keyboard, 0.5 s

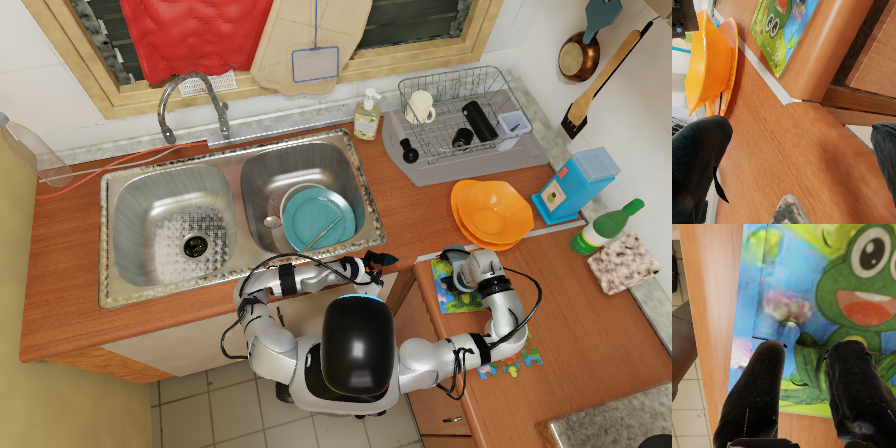R 325 981 335, -2 99 12, 97 -1 23, 22. L 151 942 364, 88 45 16, -34 83 -45, 70. Camera 1010, 2 88 47, 100 -2 0

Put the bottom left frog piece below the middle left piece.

R> d1 f10 e1 x1
